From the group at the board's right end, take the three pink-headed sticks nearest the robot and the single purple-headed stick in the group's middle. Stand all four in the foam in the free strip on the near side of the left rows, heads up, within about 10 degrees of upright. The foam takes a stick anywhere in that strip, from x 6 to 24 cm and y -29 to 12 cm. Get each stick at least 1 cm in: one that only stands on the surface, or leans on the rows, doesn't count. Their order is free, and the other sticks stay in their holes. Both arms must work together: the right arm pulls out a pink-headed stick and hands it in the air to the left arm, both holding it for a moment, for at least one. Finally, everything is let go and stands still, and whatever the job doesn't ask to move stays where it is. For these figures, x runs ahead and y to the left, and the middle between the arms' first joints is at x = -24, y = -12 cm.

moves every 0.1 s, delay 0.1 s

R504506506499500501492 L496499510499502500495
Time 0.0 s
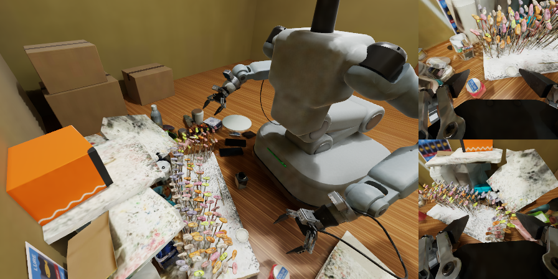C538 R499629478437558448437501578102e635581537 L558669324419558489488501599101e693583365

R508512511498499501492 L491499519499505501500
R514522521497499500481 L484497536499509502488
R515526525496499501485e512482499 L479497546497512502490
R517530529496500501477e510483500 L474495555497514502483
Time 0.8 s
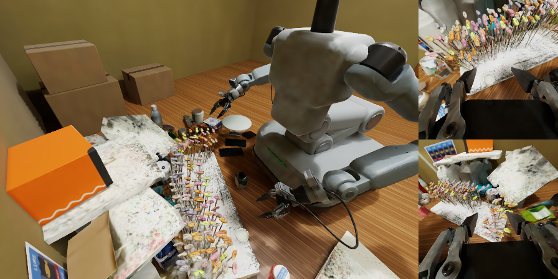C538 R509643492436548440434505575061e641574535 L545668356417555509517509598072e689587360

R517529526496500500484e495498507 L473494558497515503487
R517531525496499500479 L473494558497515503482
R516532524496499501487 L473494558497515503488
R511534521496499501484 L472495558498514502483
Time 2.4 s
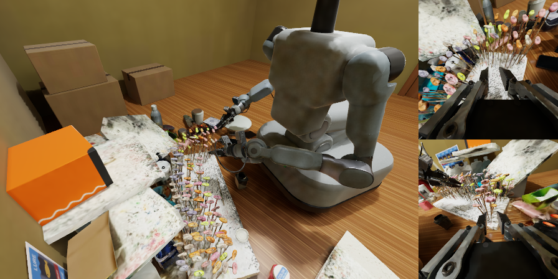C538 R517675509436534431430512571023e628590536 L499671445437553557576529559023e630625365

L468511543498509501500e444503507
L477511530498507501500e455499498
L482507519497505501500
Re501504496 L493506509
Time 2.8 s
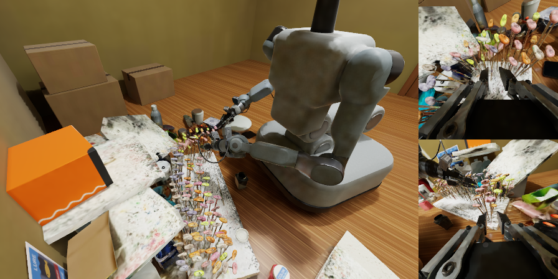C538 R517675508436534431430512571023e628590535 L488675460442553562582531549023e611626369

Re501504496 L498502504
L500502499
hold
hold
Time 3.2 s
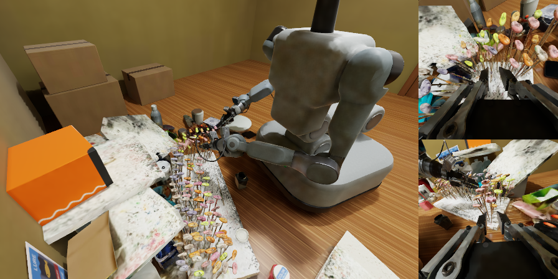C538 R517675508436534431430512571023e628590535 L487676461443554562582531548023e608626370

hold
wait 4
R496503495 L493506505
R491506490 L486512511501499500500
R486509483 L481516516
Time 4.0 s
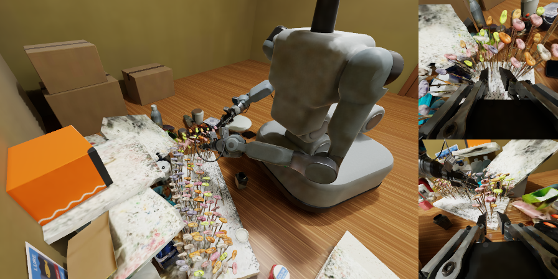C538 R516676507436534431430512571023e627592534 L484678463443553562582532548023e605626371

R485510480500499501500 L482519517e471496507
R485509481 L484517515e471494501
R485508483 L487514512
R488507486 L493508509500500499477
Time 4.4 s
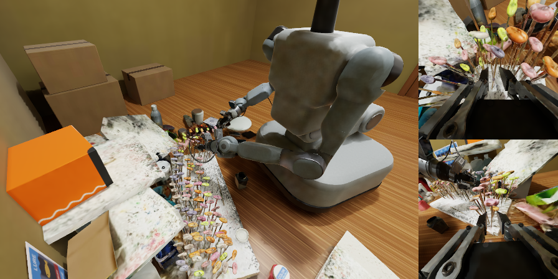C538 R510679501436534431430511570023e625596533 L479683468442553562581531549023e598625374

R491505488 L497503504500500499477
R495504493500500499477 L499500501500500500486e490496490
R498502497500500500477 Le489495487
R499500499500500500487
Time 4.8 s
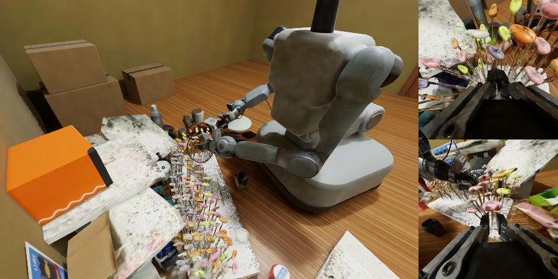C538 R507681497436534431430512570003e622598532 L477685470443553562582531549003e594624374

hold
hold
hold
hold
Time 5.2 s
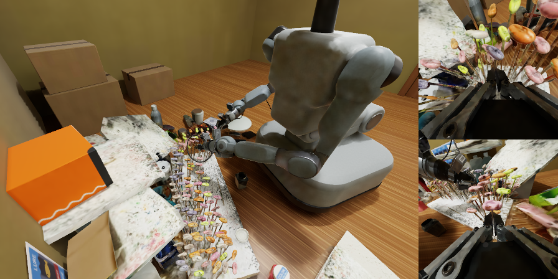C538 R507681497436534431430512570003e622598532 L477685470442553562581531549003e593623373

hold
hold
hold
hold
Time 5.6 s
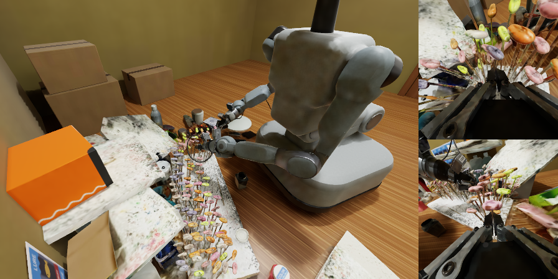C538 R507681497436534431430512570003e623598532 L477685470443553562582531549003e594623371

R500493499 L502494495504500501498
R500486499 L504488490508500503498
R503478504 L507483489508499503498
R506476510 L510479493508499503498e513499480
R507478512 L510475500507500503498e509498481
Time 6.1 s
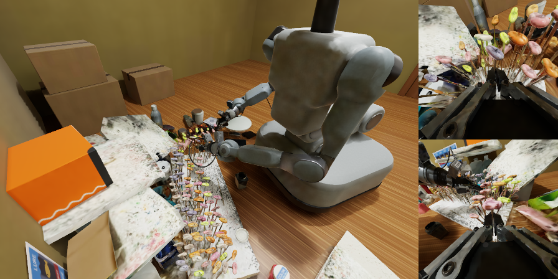C538 R507675498436534431430512570003e625595533 L479679467441545567580528552003e597624368

R506481511 L509478501504501503498
R507481508502499500498 L505476503503500502498
R508480506503498500498 L506480503
R517482495508491498498 L513483491504494496498
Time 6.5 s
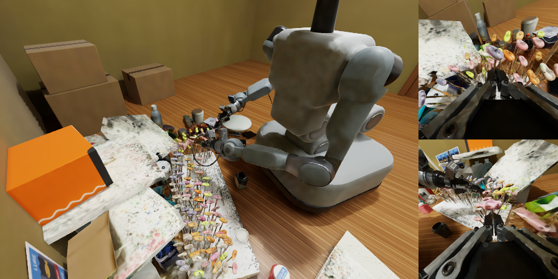C538 R510666501437535430429511570003e629588536 L483670468440540569580527553003e603623362

R525485485513485497498 L520485479507489491498e529501486
R526484470513484497498 L527490469508486487498e540500484
R525485459512486497498 L528490465508485487497
R522485450509488498498 L529492458507485490497
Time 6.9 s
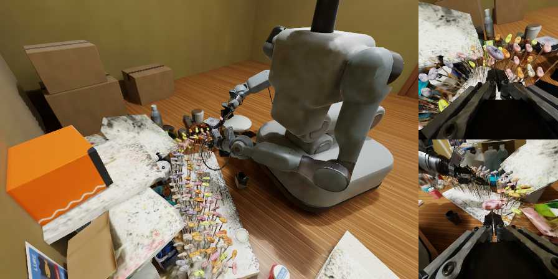C538 R519662493452549427418505557003e632579541 L491667458436543563573511567003e613623357

R519486445507490499498 L529494451506486492497
R512489443505492499498 L526497446503489495497
R507491441504493499498 L524497444501492498497
R500494441503494500498 L522499442500493500497
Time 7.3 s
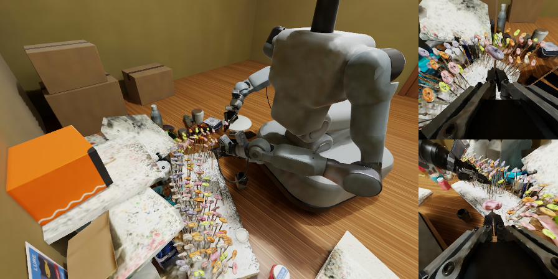C538 R525659469464559428411501546003e632578542 L503666436430547554561499580003e634619349

R495495440502495500498 L522500441500493500497
R491498441501497500498 L521501441500493500497
R488498441500497501498 L520501440499493501497
R488500441500497501498 L518503440499493500497e533475484
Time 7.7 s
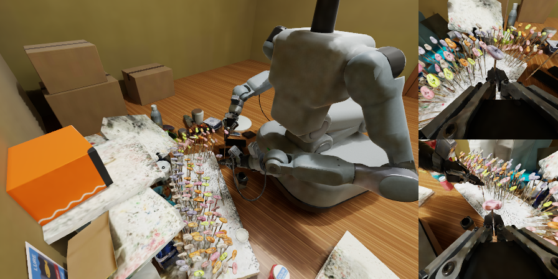C538 R523659449467562429409501542003e625587541 L511666415426546548554498584003e646610340

R487500442501497500498 L517506439500493500497e530475487
R488499441 L514507438500493500497
R487498441500497501498 L513511436499494499497
R489501444 L509511440499494500497
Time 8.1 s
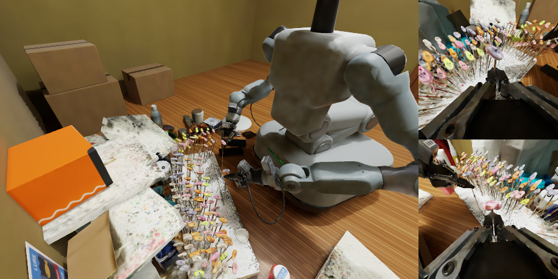C538 R517659424470564429408500539003e612604532 L517668389421545542546498589003e657600333

R488502448501498500498 L507512442498494500497
R492502460 L507510457499496499497
R493501471 L505507468
R496503487 L502504485
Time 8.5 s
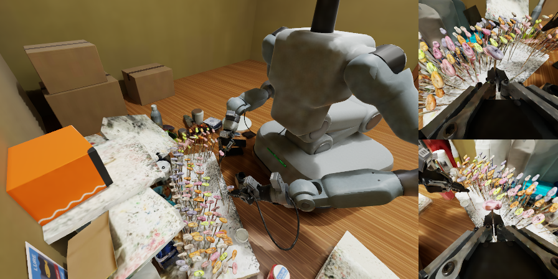C538 R514660408471564429407499537003e603614524 L519671372419546537541498591003e660594329

R498502496 L501503493e503502504
R499502501 Le503503505
R499502501 L500500498
R499502501 L500500498
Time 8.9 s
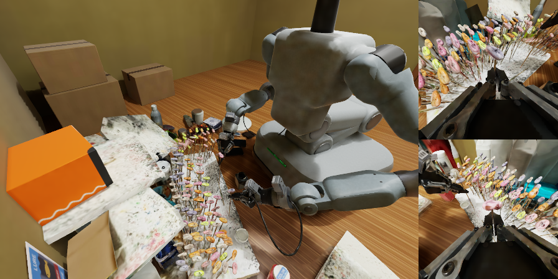C538 R514660406471564429407500537003e601615522 L520671370419546537541498591003e660594329

hold
hold
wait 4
L500506500
L500513500
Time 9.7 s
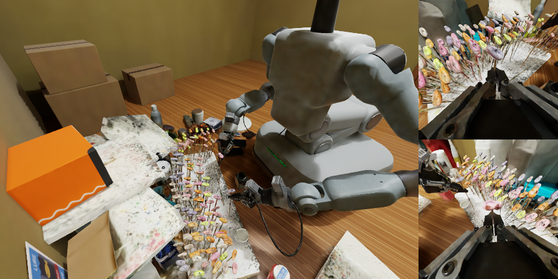C538 R513660407471564429407500537003e601615522 L520672370419546536540499591003e660594330

L500517500
L499516499
L499515499
L499514500
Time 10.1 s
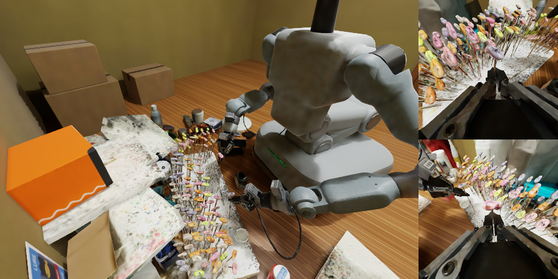C538 R513660407471564429407500537003e601615522 L520679370419546536540499592003e659597332

L499508500500499500520
L499503500500499500520
L499500500500500500516
L499500501500500500505
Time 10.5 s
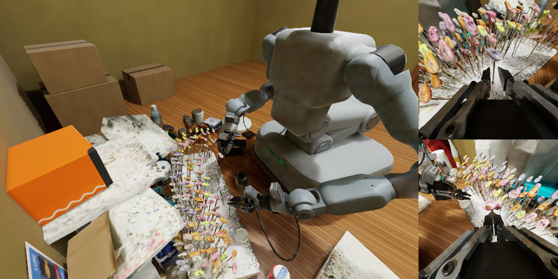C538 R513660407471564429407500537003e601615522 L520681370419546536539499592019e659598333

L499500501
hold
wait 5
L509498496
L519495492
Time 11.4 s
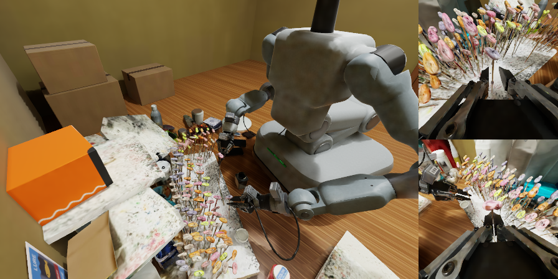C538 R513660407471564429407500537003e601615522 L520680370419546536540499592022e659598332

L525490501500501500500
L525484514500502500500
L509482536501503500500
L494483549500504500500
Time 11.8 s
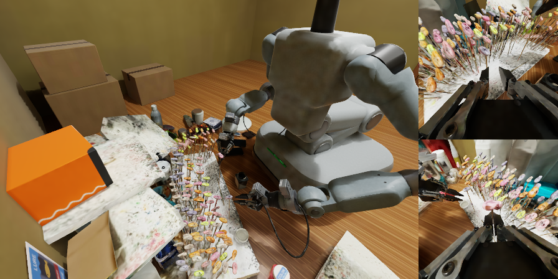C538 R513660407471564429407500537003e601615522 L528676374420547537541499591022e663593331

L485481557501504501500
L483480556501503502500
L484482553501503502500e492524521
L485483551502503501500
